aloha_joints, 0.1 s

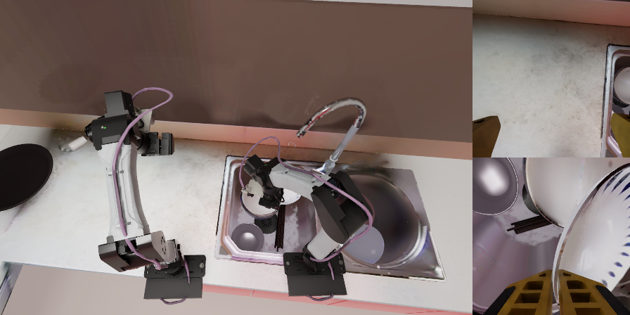R joints 36 91 52 -54 11 -30, 212 -114 252, 6 -19 -98, 91 -39 13, 4. L joints 13 78 99 -84 7 10, 276 272 521, 47 -2 -88, 1 -100 2, 94. Camera -169 27 1145, 54 -1 -84, -2 -100 -1
[0.224, 1.360, 1.723, -1.464, 0.115, 0.181, 1.00, 0.634, 1.597, 0.911, -0.947, 0.184, -0.525, 0.04]

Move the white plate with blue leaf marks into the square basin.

[0.224, 1.360, 1.723, -1.464, 0.115, 0.181, 1.00, 0.655, 1.619, 0.966, -0.918, 0.029, -0.598, 0.00]
